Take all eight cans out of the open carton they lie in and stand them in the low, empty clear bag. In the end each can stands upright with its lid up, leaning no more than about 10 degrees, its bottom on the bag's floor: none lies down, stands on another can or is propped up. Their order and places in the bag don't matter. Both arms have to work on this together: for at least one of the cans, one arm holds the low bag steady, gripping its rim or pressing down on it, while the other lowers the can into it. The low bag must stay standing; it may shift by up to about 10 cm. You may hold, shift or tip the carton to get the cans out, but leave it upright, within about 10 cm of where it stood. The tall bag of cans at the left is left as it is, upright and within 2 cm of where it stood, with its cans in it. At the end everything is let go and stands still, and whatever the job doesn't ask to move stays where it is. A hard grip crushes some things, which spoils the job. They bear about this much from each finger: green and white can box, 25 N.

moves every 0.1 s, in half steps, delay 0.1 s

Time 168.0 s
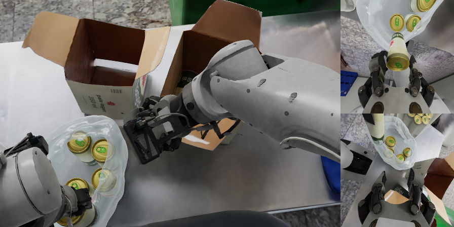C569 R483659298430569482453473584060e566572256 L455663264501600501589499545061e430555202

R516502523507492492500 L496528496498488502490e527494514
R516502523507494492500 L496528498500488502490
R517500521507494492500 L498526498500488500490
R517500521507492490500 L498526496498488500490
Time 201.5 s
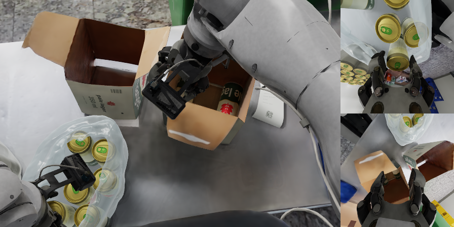C569 R499655321463591483423480561066e554578262 L439687263501600500562500422061e406569216

R515506521505492492500e470510502 L498528494
R519510521507492490500 L498528494
R515508519507492492500 L498528494
R515506519507494492500 L498522494
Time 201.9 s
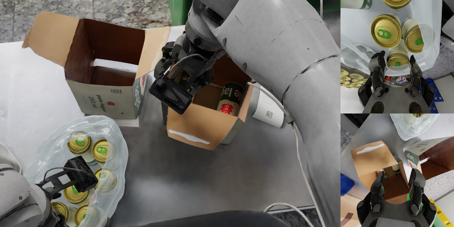C569 R502657325469594485419482555066e550580263 L439692263500600500562500422061e406570221

R515506519505492492500 L498516496
R515506519505492492500 L496510498
R515508521505494492500 L496506498
R515508519505492490500 L498504498500500502514
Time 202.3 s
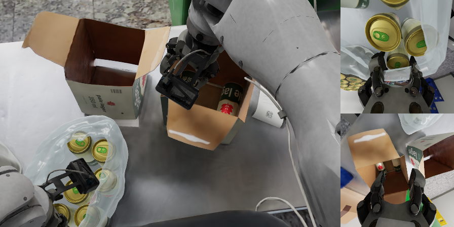C569 R506658329476596487415485550066e549582265 L439695263500600500562499421061e406571224

R515508519507492490500 L498502498500500502508
R515508521507492492500 L498490496498500500505
R519506521507492492500 L498478496
R517508519505492492500 L498474498
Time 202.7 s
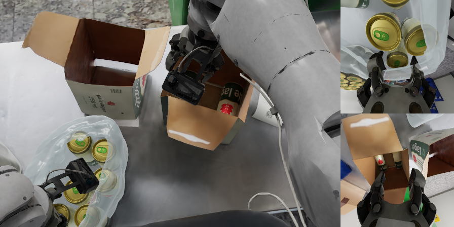C569 R509659333483598490411489544066e547585266 L439694263500600499562499422069e406571223

R513506517505494492500 L498476500
R511506517505494492500 L498478498
R511504515505494492500 L498480498
R509504513504494494500e507508509 L498484498
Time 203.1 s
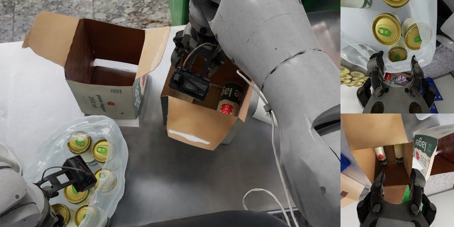C569 R512661337489599493408492540066e546587268 L439689263500600499562499422069e406569219

R509504511502496496500e509508509 L498486498
R505504510502496498500 L498486498
R507504511 L498486498
R507502509502498496500 L498488498
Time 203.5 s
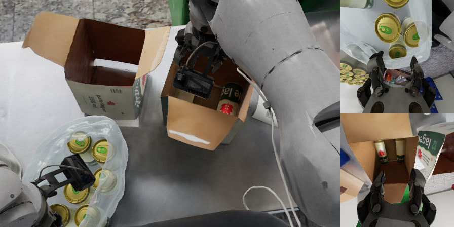C569 R514662339492600495407495536066e546589269 L439685263500600499562499422069e406568216

R507502509502496496500 L498490498500500502518
R505502508 L498492498500500502518
R506502506502498498500 L498492496500502500511
R506502506502498496500 L498490496
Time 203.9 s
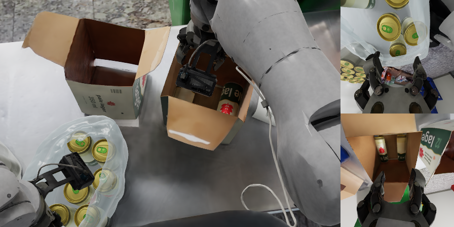C569 R516662341494600496406496534066e546590270 L439684263500600500562500422085e406568214

R508502507502496496500 L498492496
R504502506 L498494496
R504502506502498498500 L498494496
R506502506502498496500 L498492496
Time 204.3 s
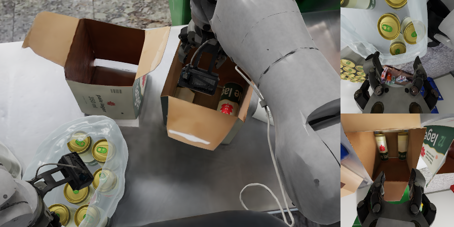C569 R517662342496600497405497532066e546590270 L439682263500600500562500421086e406567212

R508502507e510504507 L498492498
R506502506502496496500e510506507 L498490498
R502502506 L498490498
R502502506 L500492498
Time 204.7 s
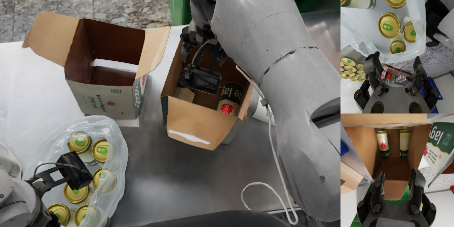C569 R518663343500600499405500530066e547591271 L439680263500600500562500421086e406567211

R504500504 L500496498
hold
L498500496
L498500496
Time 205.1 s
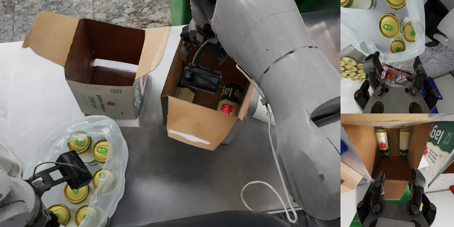C569 R518663344500600499405500530066e547592271 L439679263500600500562500421086e406567210

hold
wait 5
L513488519505502492500e494504496
L544452565520508473500e473516478
L571400611537512450500e453532461
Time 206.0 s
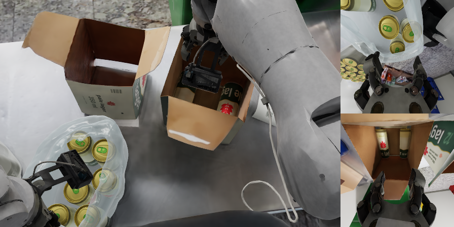C569 R518663344499600499405500530066e547592271 L441677265506600502560498420086e404568209

L576358622546516441500e441544450
L559348600546516449500e447546456
L534388562532510466500e466532472
L512450527513504485500e487514489
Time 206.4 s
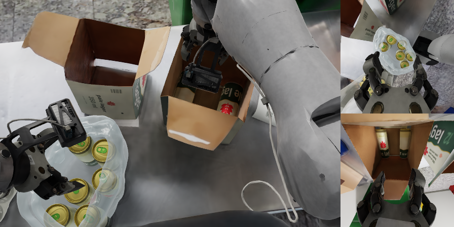C569 R518663344499600499405500530066e547592271 L455652285542587526550502414086e395575201

L501488508
hold
hold
hold
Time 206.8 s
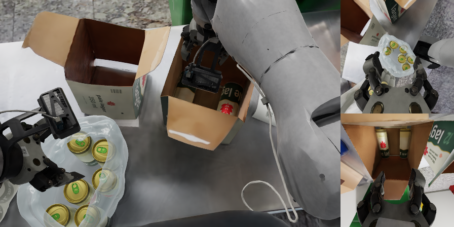C569 R518663344499600499405500530066e547592271 L456648288546584529549503413086e394577200

R499526512504500504500
R500550522505500510500
R503564520501500512500
R502562522503502512500
R499564518503502512500
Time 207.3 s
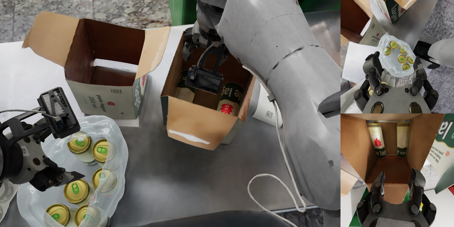C569 R519672349493600503405493530066e550595274 L456648288546584529550503413086e394577200

R497564512501502512500
R494566506499502508500
R492566501500502506500
R488568499500500506500
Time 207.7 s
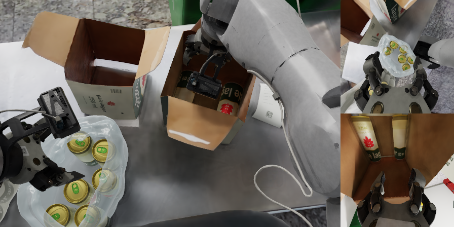C569 R519685352487599506406485531066e554600278 L456648288546584529550503413086e394577200

R490568497500502506500
R488570497500502506500
R488568497500500506500
R488568497500502506500e515540515
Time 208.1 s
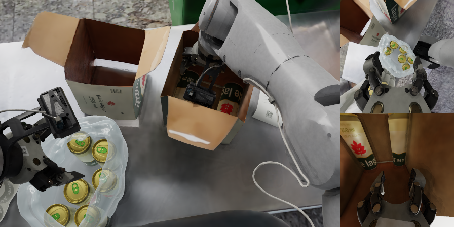C569 R517698353483598507407482531066e555606280 L456648288546584529550503413086e394577200

R490566499502502506500e515542515
R488566499500502506500
R490566499500502506500
R492552499
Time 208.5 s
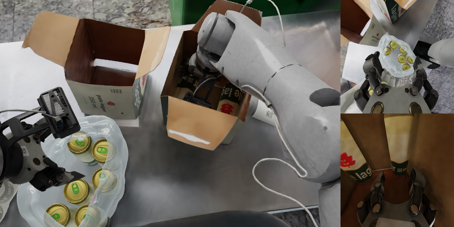C569 R515711353479598508408478532066e556614283 L456648288546584529550503413086e394577200

R496534496
R496518500
R496514500
R504508498500504500500
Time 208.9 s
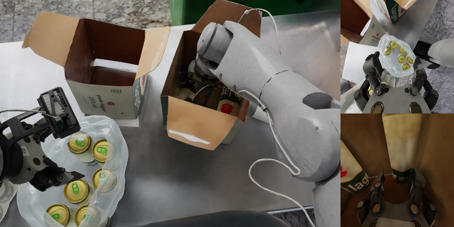C569 R515718353478597508408477532066e557619284 L456648288546584529550503413086e394577200

R515506493
R506514494500504500500
R494522500500506500500
R490528497
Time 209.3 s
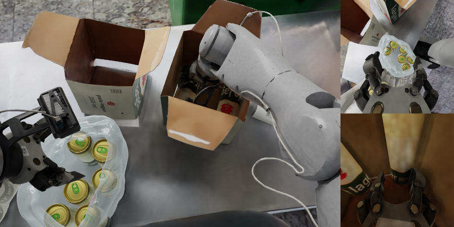C569 R515720353478597510410476535067e557620284 L456648288546584529550503413086e394577200

R492530495
R496526496
R500524494
R498516494498500498479
